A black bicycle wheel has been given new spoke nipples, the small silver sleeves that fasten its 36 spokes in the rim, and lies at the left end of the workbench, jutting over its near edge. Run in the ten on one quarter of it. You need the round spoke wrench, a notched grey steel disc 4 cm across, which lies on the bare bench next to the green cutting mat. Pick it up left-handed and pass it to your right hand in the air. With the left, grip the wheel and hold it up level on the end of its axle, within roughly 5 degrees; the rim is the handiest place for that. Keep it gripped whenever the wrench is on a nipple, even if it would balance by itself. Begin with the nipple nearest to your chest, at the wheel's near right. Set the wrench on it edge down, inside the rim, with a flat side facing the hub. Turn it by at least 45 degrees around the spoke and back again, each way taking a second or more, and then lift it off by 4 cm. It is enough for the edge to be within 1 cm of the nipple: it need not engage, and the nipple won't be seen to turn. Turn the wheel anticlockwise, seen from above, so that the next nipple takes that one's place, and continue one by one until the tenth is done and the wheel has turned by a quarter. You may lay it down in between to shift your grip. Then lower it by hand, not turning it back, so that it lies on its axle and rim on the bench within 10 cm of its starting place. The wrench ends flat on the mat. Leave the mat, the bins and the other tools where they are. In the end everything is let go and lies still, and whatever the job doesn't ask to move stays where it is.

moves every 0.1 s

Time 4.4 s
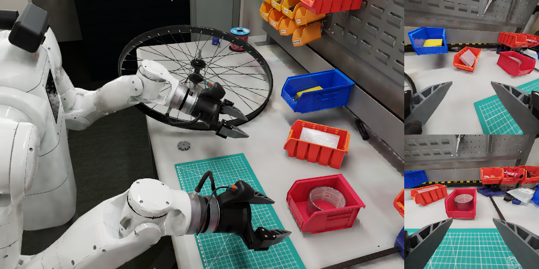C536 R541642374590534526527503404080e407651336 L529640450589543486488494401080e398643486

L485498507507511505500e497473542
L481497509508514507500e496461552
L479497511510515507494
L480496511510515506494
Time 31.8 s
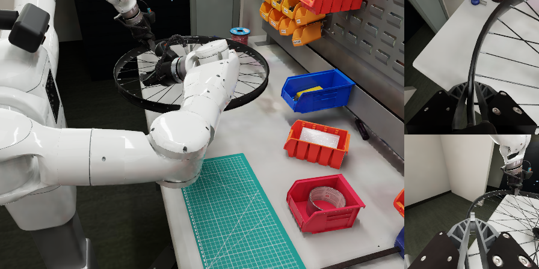C536 R454619489429541557561496579008e488594370 L445645595531591529568500427010e392542509

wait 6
R497515498500501500493
R495530497500502500493
R494527496
R496521498
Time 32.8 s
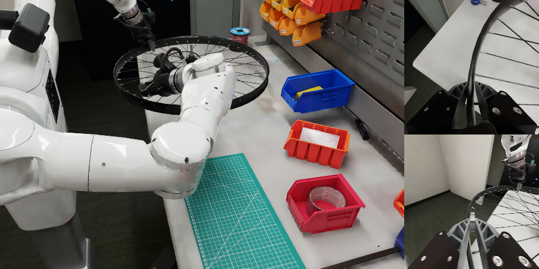C536 R453627488430541558563496578008e487597368 L445645595531591529568500427010e392541509

R499521500
R500519500
R500511500
R498505501497500496493
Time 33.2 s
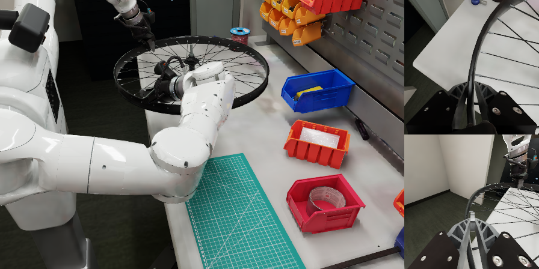C536 R453633487430542558563497578008e487599368 L445645595531591529568500427010e392541509

R497503502494500491493
R495499502492499487493
R495498502491499486493
R496499503491499486493e499477515
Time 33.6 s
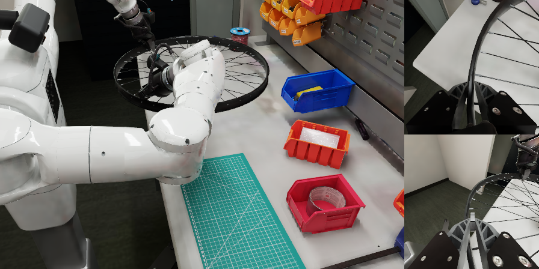C536 R452633488438557553563496578008e488591371 L445645595531591529568500427010e392541509

R496500503491499485493e497477517
R495498503491500486493
R495498503491499485493
R496501502490499485493
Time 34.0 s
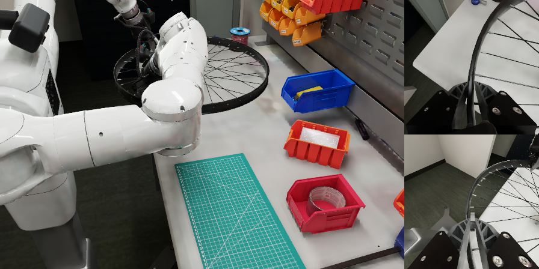C536 R450633489453577543561493579008e485580380 L445645595531591529568500427010e392541509

R497501502490500485493
R498502502490500485493
R498502503490499485493
R498502503490499485493
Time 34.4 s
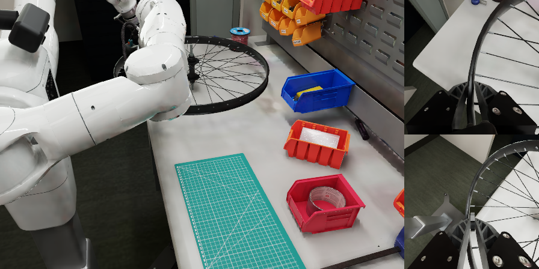C536 R449634490470591530559492580008e478569390 L445645595531591529568500427010e392541509

R498502503490500485493
R499502502491500487493
R500502502492500488493
R502501501499500497493
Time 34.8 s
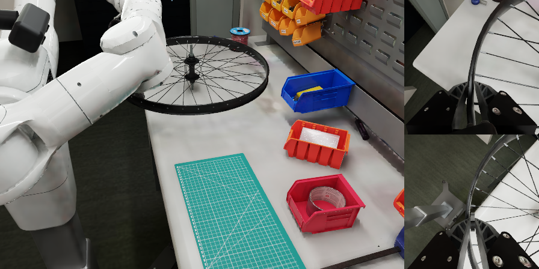C536 R448634490485597520557492581008e470562398 L445645595531591529568500427010e392541509

R503500500505500506493
R505499498508501512493
R501499498509500514493
R501500498510499514493
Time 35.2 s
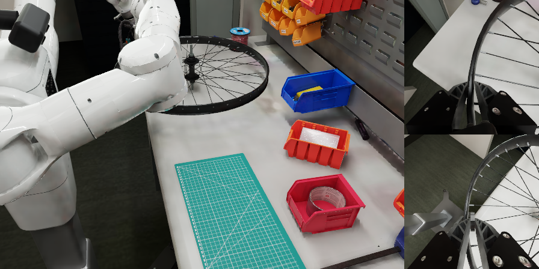C536 R450633490471591531559492580008e478568390 L445645595531591529568500427010e392541509

R501500498510500514493
R501500498510500515493
R502500498510500515493
R503501498510500514493
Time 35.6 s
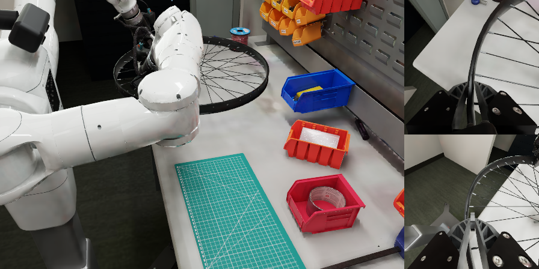C536 R451633489453577543561493579008e485579380 L445645595531591529568500427010e392541509

R502501498510500514493
R501501498510500515493
R502501498510500515493
R503502498509500514493
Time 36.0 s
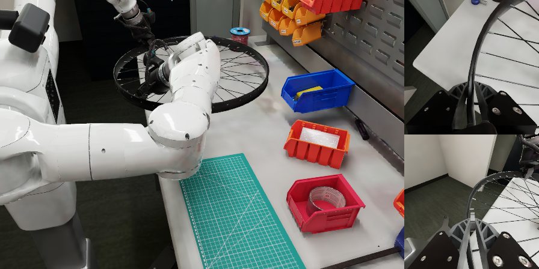C536 R451633488440562551561494579008e487590373 L445645595531591529568500427010e392541509

R504502498509500514493
R504502498509501513493
R504503498508501512493
R501493499504500507493
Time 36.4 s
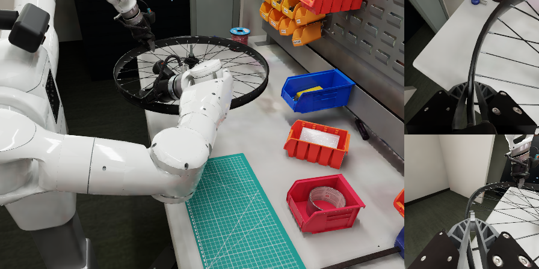C536 R453633488430542558563496578008e487600368 L445645595531591529568500427010e392541509

R500483500
R500472501 L494501495500496500491
R500471501 L488501490500493500491
R500475501 L487501488499493500491
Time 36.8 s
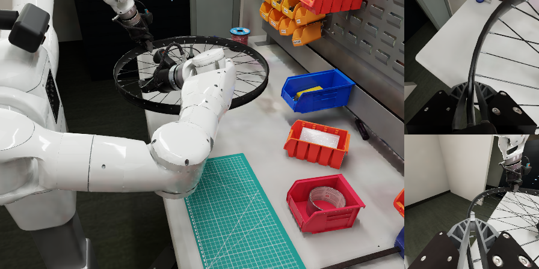C536 R453624487430541559563497578008e487597368 L442645593529591530572500430010e391539508

R499486500 L493500493500497500491
R499496501 L494500493500497500491
L492500491500495500491
L492501490500495500491
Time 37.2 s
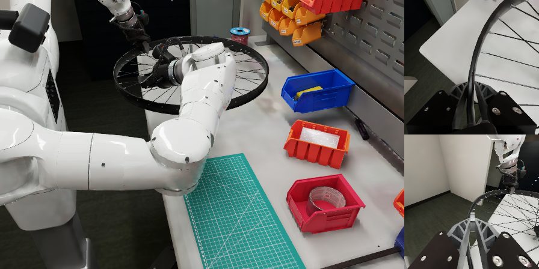C536 R453620487430541558563496578008e488596368 L439645590527591532576500435010e390536505

L494500492500496500491
L495500493500497500491
L496501494500497500491
L496501494500497500491
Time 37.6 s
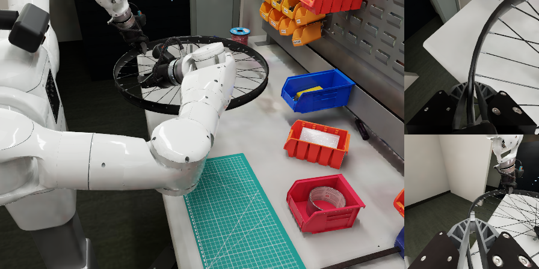C536 R453620488430541558563496578008e488596368 L436645587525591533580500440010e389534503

L495501494500497500491
L497501495
L499501497
hold
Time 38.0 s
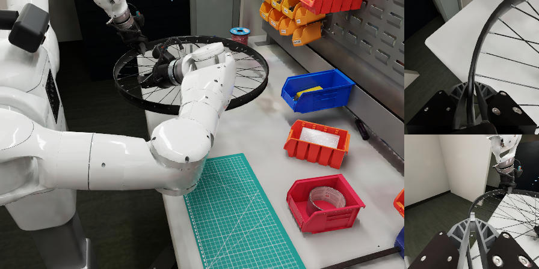C536 R453621488430541558563496578008e488596368 L435645586524591534581500442010e388533502

hold
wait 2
R502514499
R503529498500498500493
R502531498
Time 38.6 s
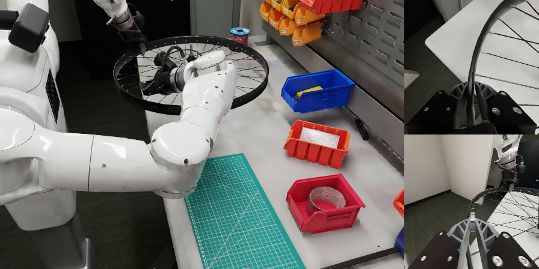C536 R454627487429541558562496579008e487598369 L435645586524591534581500442010e388532502

R501524499
R500514499
R499509500
R499502501497500496493
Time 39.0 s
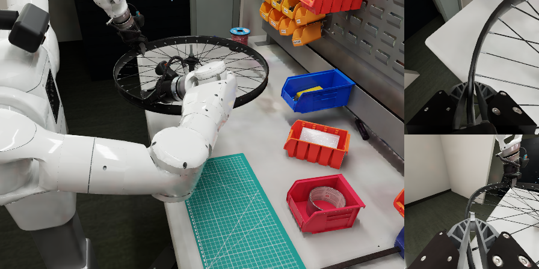C536 R454633487429542557561497579008e487600369 L435645586524591534581500442010e388532502

R498500501494500492493
R496497502493500488493
R496498502492499486493
R495497501491499485493
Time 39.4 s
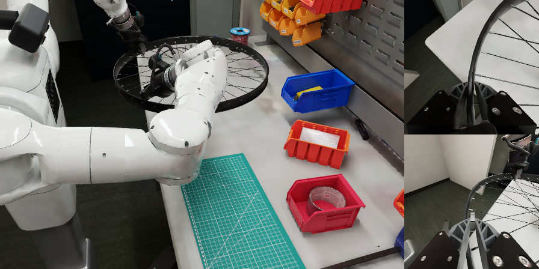C536 R453633488437557552561495579008e487593372 L435645586524591534581500442010e388532502

R496498501490499485493
R496499502491499485493e496476518
R496499502491500485493e494477519
R495497502491500486493
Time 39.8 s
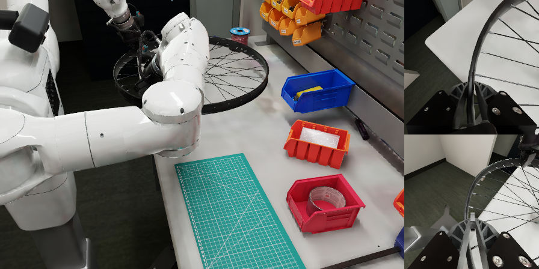C536 R451633489453578542560493580008e485581380 L435645586524591534581500442010e388532502

R495498502491499486493
R498500502490500486493
R499500502490500485493
R499500502491500485493
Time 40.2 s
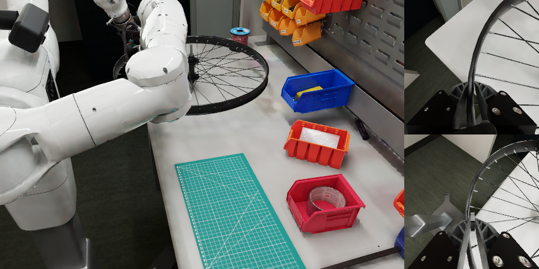C536 R450633489468589531558493581008e480571389 L435645586524591534581500442010e388532502

R499501502491500485493
R499501501491500487493
R499501502492500488493
R502500501499501497493
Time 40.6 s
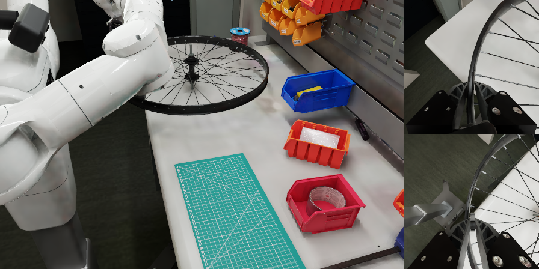C536 R449634490485597520556492583008e470562399 L435645586524591534581500442010e388532502

R503498499505501506493
R505497497508501512493e522511476
R501498498509499515493e522516474
R503500497509500514493
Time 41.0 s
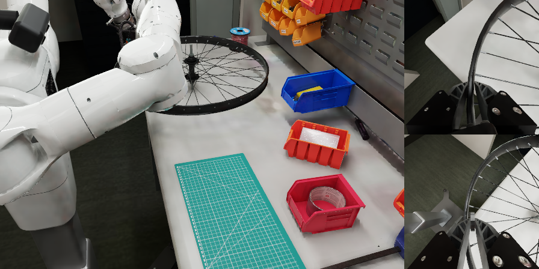C536 R450633490471591530558491581008e478568390 L435645586524591534581500442010e388532502

R502499497509500515493
R500498497509500515493
R502499497510501515493
R502499497510500515493
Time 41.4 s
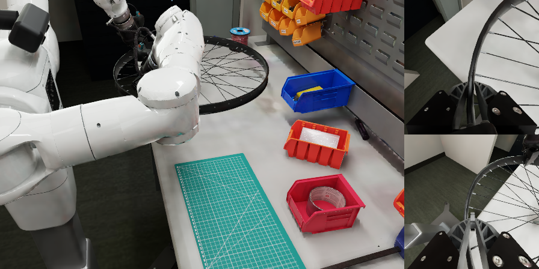C536 R451633489453578542559493580008e485578380 L435645586524591534581500442010e388532502

R502499497509500515493
R502499498509500515493
R504500498510500515493
R504501497510501515493
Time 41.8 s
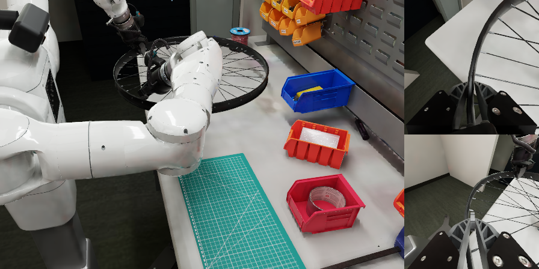C536 R452633488438560551560494580008e487590373 L435645586524591534581500442010e388532502

R504501497509501515493
R504501498508500514493
R504501498507501513493
R503491499504501507493
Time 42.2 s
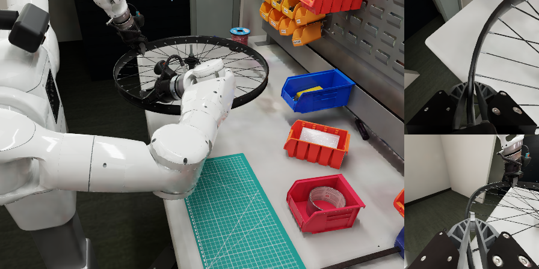C536 R453633487429542557561497579008e487599369 L435645586524591534581500442010e388532501

R502481499
R501470500e501495500 L495500494499496500491
R500471500e501495500 L492500489499494500491
R499473501 L492500489500494500491
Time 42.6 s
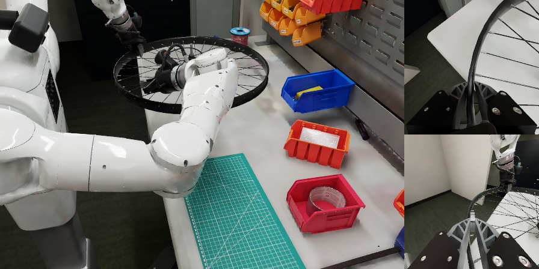C536 R454625487429541557562497579008e487598369 L433645583522591534584500446010e388531500

R499483500 L496499494500497499491
R499492500 L495499492500497499491
R499498500 L495498491500495500491
R499498500 L495498491500495500491
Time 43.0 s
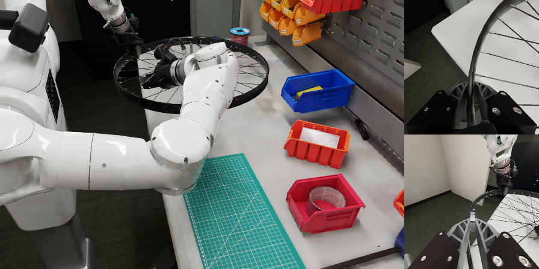C536 R454621487429541557561496579008e487596369 L430645579520591536588499452010e387529497

R499498499 L496499494500497500491
L497499494500497500491
L497499494500497500491
L497499494500497500491
